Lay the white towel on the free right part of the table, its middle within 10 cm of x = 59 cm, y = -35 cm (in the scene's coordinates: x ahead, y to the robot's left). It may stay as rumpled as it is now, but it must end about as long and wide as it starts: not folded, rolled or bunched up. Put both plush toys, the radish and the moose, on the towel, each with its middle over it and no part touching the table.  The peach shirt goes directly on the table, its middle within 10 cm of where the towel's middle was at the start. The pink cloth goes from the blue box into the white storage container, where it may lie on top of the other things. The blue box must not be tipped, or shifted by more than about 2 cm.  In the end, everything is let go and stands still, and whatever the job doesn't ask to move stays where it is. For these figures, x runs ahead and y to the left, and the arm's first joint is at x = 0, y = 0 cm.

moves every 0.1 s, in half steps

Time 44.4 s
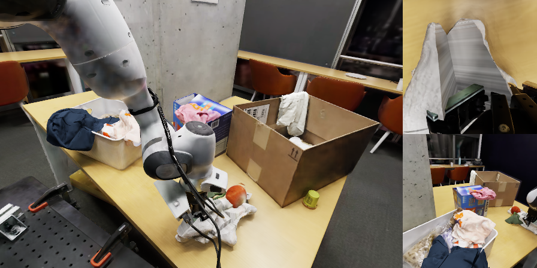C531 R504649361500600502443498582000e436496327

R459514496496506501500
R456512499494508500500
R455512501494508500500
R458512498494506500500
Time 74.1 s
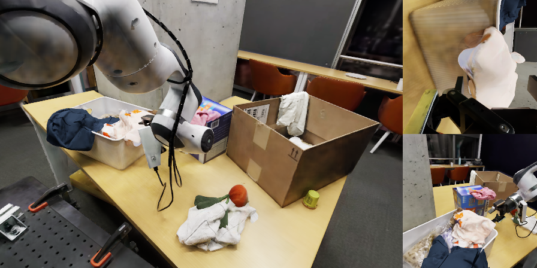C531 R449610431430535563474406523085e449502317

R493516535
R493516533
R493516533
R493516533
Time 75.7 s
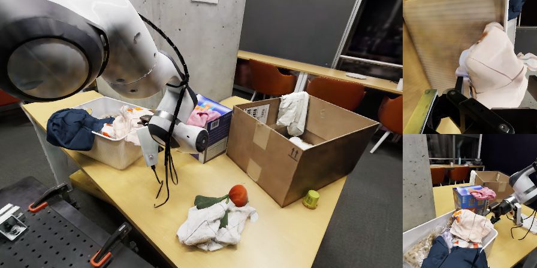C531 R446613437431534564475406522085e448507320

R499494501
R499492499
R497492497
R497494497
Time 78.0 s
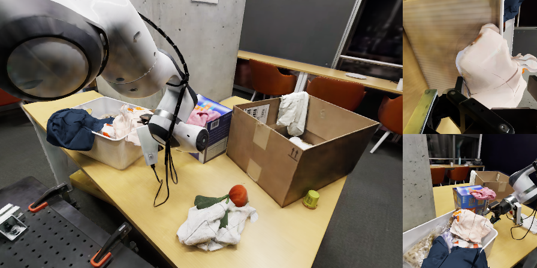C531 R446612437430533563475406522085e448507320

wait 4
R499506504
R494510509
R490514510
R487516513
R486518517
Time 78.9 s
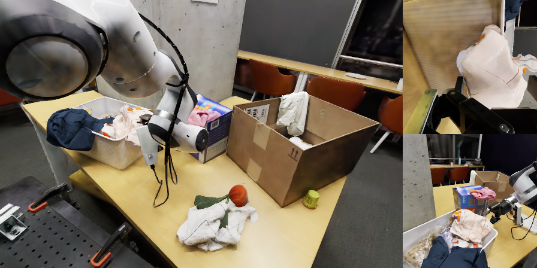C531 R445612437430534563475406523085e448507320

R486518517
R489516517
R490514516
R490514516
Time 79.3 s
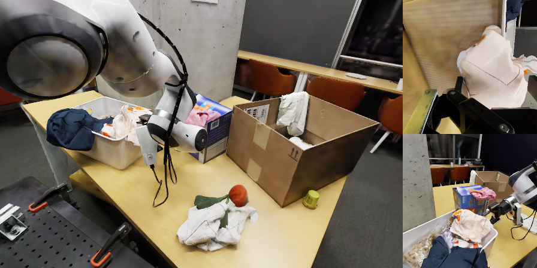C531 R445613437430534563475406523085e448507321

R490514516
R490514516
R492512514
R495510514
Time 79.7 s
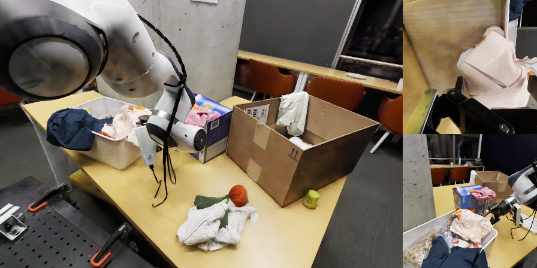C531 R444614437430535563474406524085e448507321

R496506513
R500504511
R500500508
R503496506
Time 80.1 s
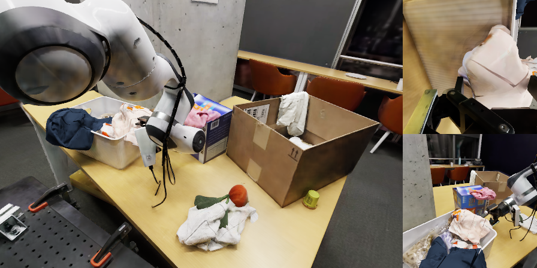C531 R443615439430534563475406523085e448509322

R504494504
R506494500
R510498496
R511498494
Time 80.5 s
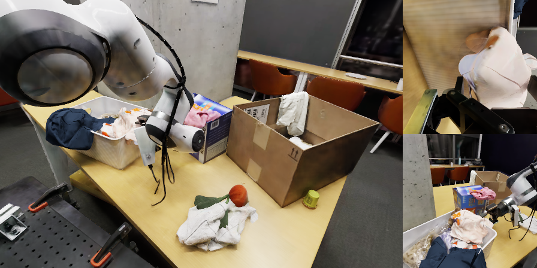C531 R443614440430533563475406522085e448509322

R510500493
R507500493
R507500493
R504498493
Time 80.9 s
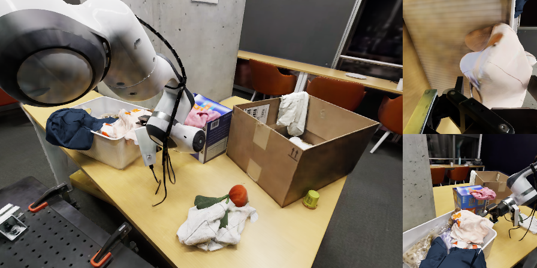C531 R444615439430534563475406522085e448509322

R501498496
R500498497
R497498497
R497498497
R497498497
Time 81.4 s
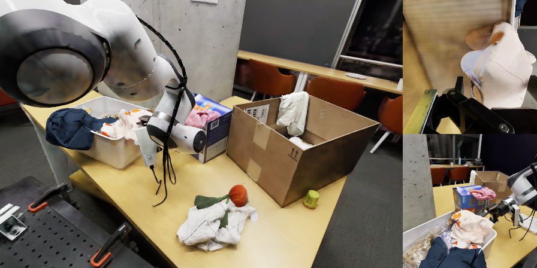C531 R444615439431534564475406522085e448509322

R500484494499498501460
R506470491499498501460
R507462490499498501460
R507464490497498500460
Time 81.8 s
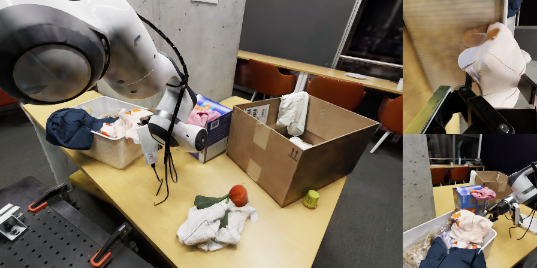C531 R446612439431533564475406521059e448508321

R500466489496498501460
R491468489496496501460
R486466489496496501460
R481464490494496503464
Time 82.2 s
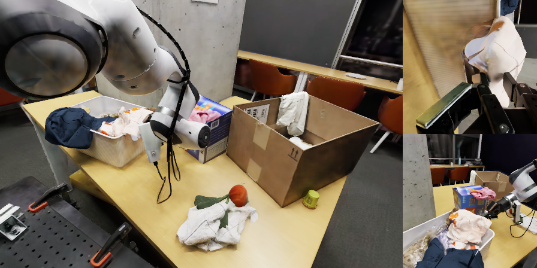C531 R448609439432534565474406521023e448506320

R480462489494496503473
R481460488496496504482
R481448488496496504490
R484434485496496504490
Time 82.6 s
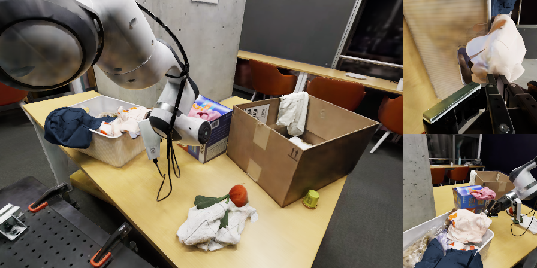C531 R448606438431534564474406522010e447503319

R486410483497496503490
R490390479
R491376475
R493370470
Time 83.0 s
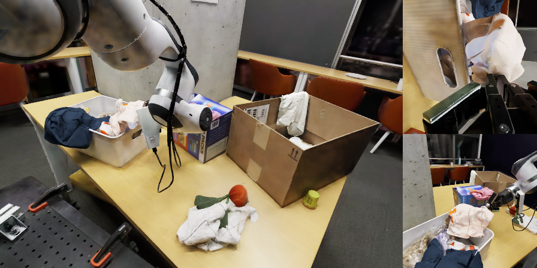C531 R447594438430534563473406521010e444495317

R492360465
R490352462496500504490
R485364463496500504490
R484378465496500504490
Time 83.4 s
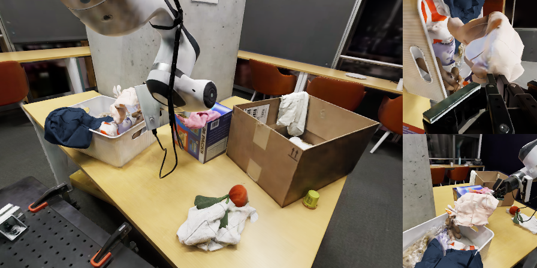C531 R448575435430534563473406521010e440484312

R483418472
R483452478496500504490
R483476483497500506490
R486488489497500506490
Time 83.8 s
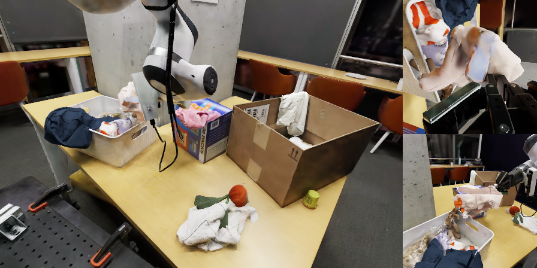C531 R447568433431535563472406522010e437479309

R486488492497500506490
R489486495
R493484496
R496484496
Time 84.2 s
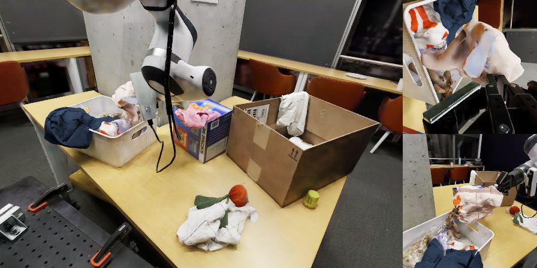C531 R446568432430534563474406523010e437478308

R497490497
R499494499
hold
hold
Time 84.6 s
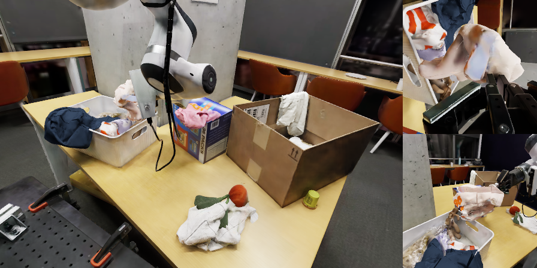C531 R446566432430534562475406523010e436477308

hold
hold
hold
hold
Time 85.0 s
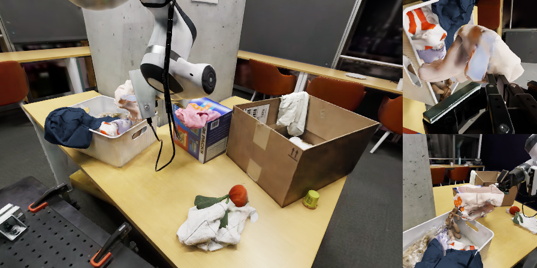C531 R446567432430534562475406523010e436477308

hold
hold
hold
hold
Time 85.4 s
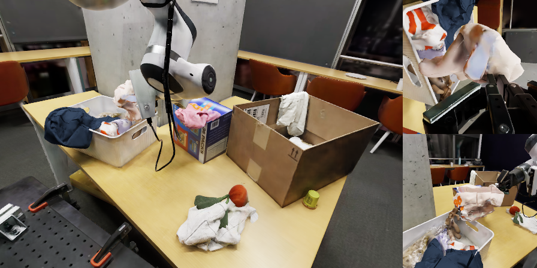C531 R446567432430534562475406523010e436477308

hold
hold
hold
hold
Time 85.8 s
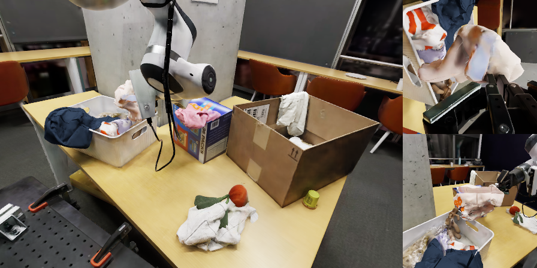C531 R446567432430534562475406523010e436477308

hold
hold
hold
hold
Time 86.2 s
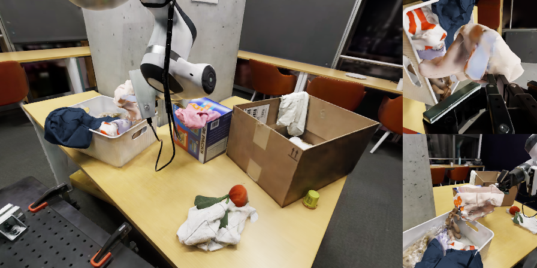C531 R446567432430534562475406523010e436477308

hold
hold
hold
hold
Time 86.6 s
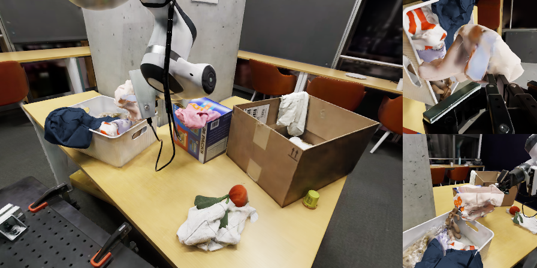C531 R446566432430534562475406523010e436477308

hold
hold
hold
hold
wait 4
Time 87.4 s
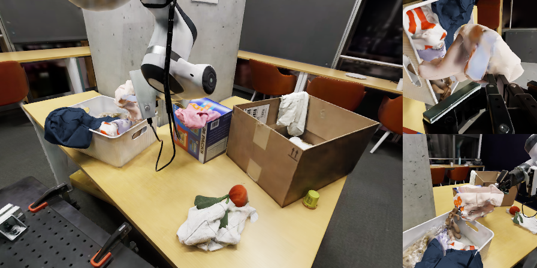C531 R446567432430534563475406523010e436478308

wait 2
R512494481
R526488461
R543486439
R553482417
R555480406
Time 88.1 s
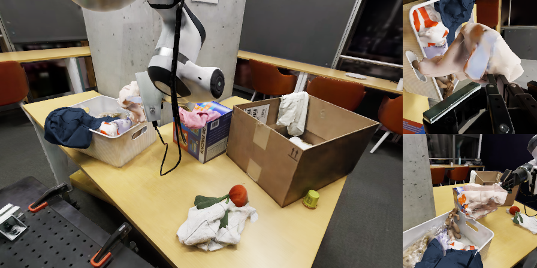C531 R453566427431533564476406523010e438477305

R551490396
R544500392
R537510391
R519510412
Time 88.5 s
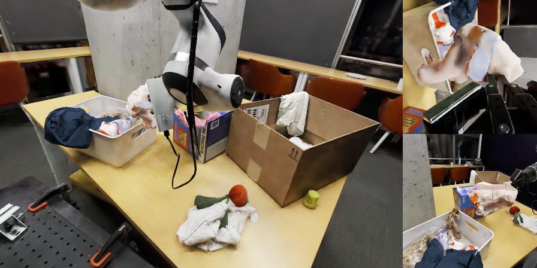C531 R462566415431532565477405522010e440477301

R514524419
R512538422497496497490
R516552418497494497490
R509544431
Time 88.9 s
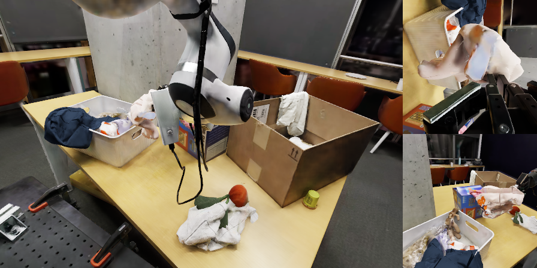C531 R467571407431534564476406523010e441477299

R506558442
R502570455
R499586458
R498572467
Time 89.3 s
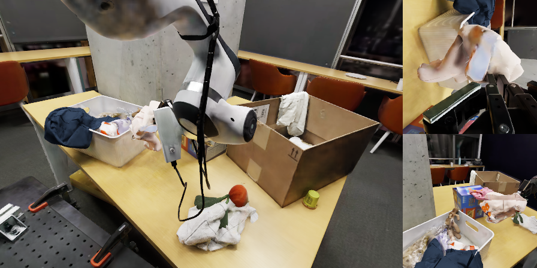C531 R468581401431533564476406523010e445481298

R501578473
R504584482
R507594484
R505576489
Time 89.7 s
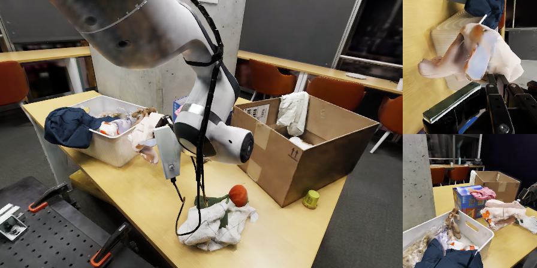C531 R468592399430533564477406523010e449487299

R504582490
R506586491
R506596491500496494490
R504578493500496494490
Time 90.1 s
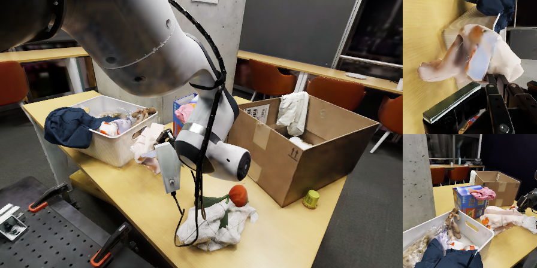C531 R468604399431532564477405523010e453494301

R508582494499496496490
R514584494497496494490
R527582495496494490490
R534578497493494487490
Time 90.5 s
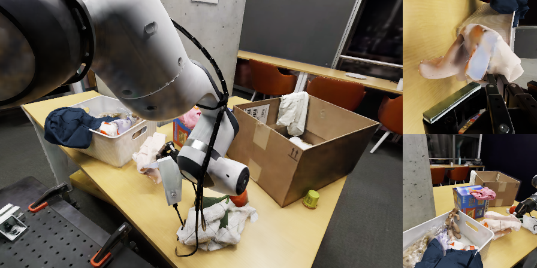C531 R470614399431533564476406523010e456502302

R544570498491494486490
R548566499488494486490
R538552498490496487490
R535552498489496489490
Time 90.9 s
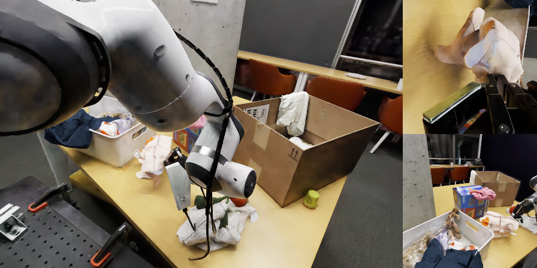C531 R476620399432537563472407524010e458508304

R531552497487496490490
R528550494486496492490
R523542494487498493490
R520538494489498495491
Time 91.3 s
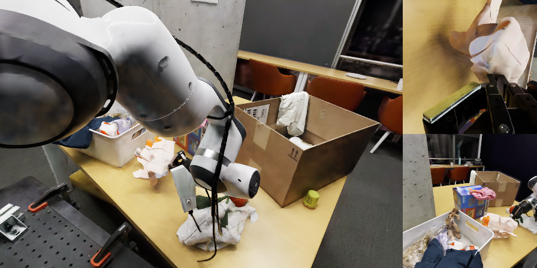C531 R480624400433540562469409526010e459511305

R518536493489498495491
R518536493489498495491
R518536493489498495490
R517538491489498495490
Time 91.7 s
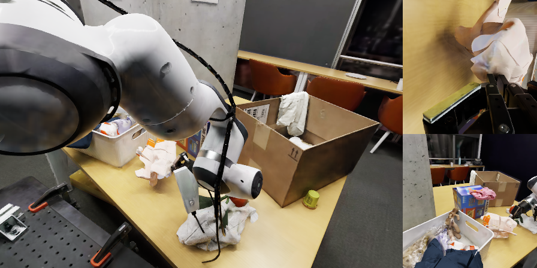C531 R483626400434542562468409527010e459514306

R517538491487498493490
R513536490487496496491
R507532490487496496490
R504530490489496497491
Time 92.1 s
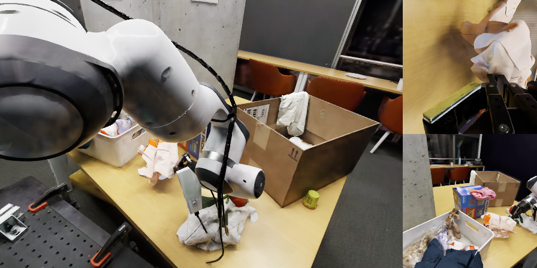C531 R485627400434543562467410528010e459515306

R500528489490496496491
R498526487490496496491
R496526487490496496491
R497522489491498497491
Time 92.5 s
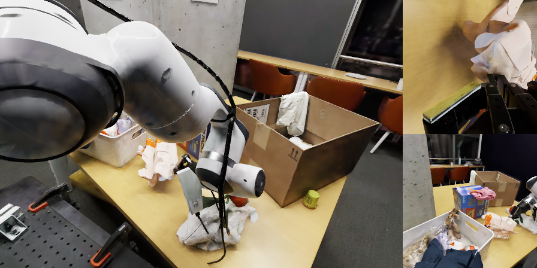C531 R485629400434545560466411529010e459516307

R498518493493500499491
R500514494
R500512494
R500512494
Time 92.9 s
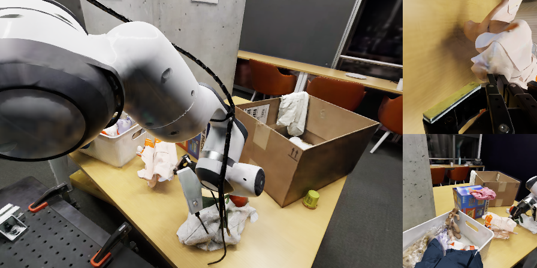C531 R484629400434546560466411531010e459516307

R500512494
R500512494499500499540
R500510494499500499540
R500510494499500499540
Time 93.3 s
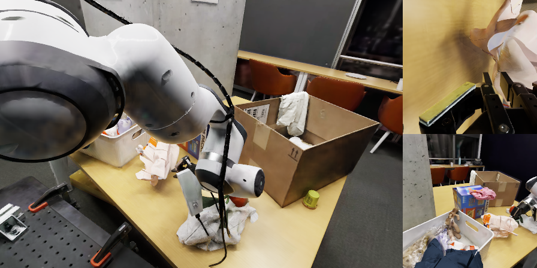C531 R484632398434547559465412532024e459516307

R499498501501500499534
R501488504503500500525
R503484506503500500516
R501484504503500500508
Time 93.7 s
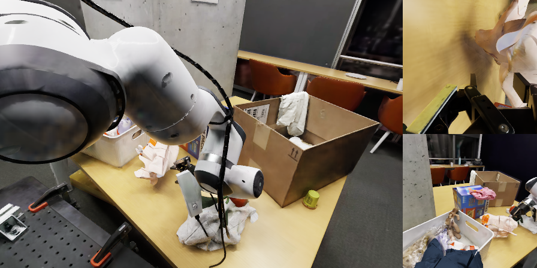C531 R484633399434548558465412532053e459517308

R500486503
R499486501
R497488500
R497488500
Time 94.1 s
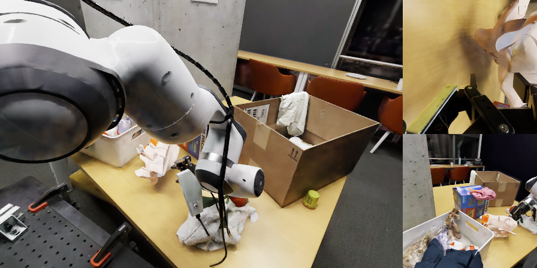C531 R485632399435548559465412532053e459517308

R497490500
R496492499
R494494497
R494496497
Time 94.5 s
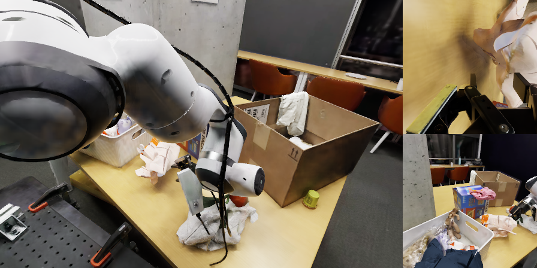C531 R485631399434548558465412532053e459517308

R496498496
R497498497
hold
hold
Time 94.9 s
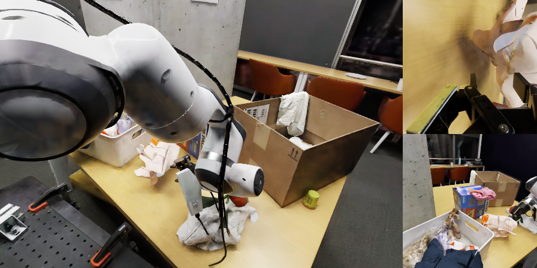C531 R484631399434547558465412532053e459516308

hold
hold
hold
R520490488
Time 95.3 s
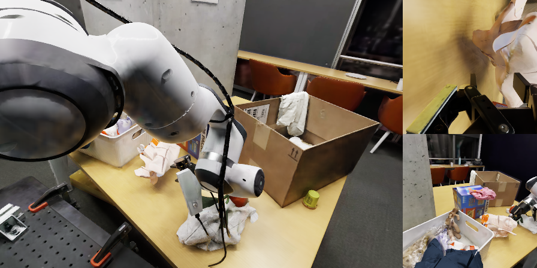C531 R484631399434547559466412532053e459516307

R538482478
R562454462499500496500
R580432452497498492500
R565400462488494478500
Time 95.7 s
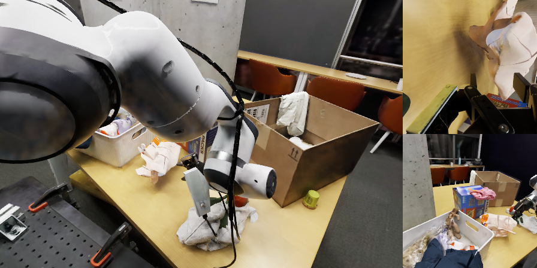C531 R492624395436547561465412530053e459512304

R539376477480492466500
R497370503471490458500
R466374520464492451500
R433396541462492447500
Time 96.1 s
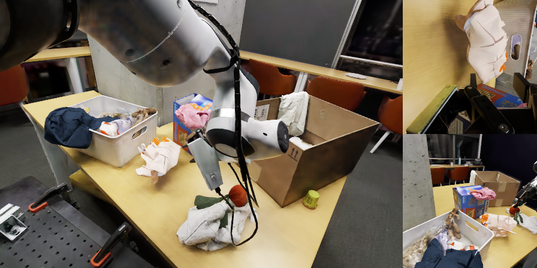C531 R495603397443561555449421534053e451494304

R410414552461494445500
R407442549465496452500
R416462541471498458500
R430476535477498464500
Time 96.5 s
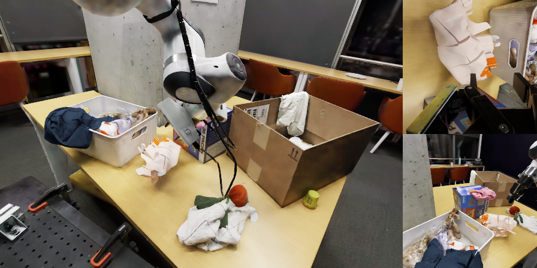C531 R479592408456578544433439541053e435477309

R461490518481500473500
R468492525483502472500
R469492534483502469500
R458488549481500465500
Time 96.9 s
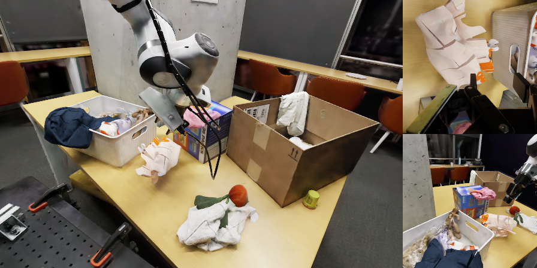C531 R471591412465585538426450544053e427472311

R464488546484500471500
R460486553487500470500
R460488556485500469500
R457488561485500466500
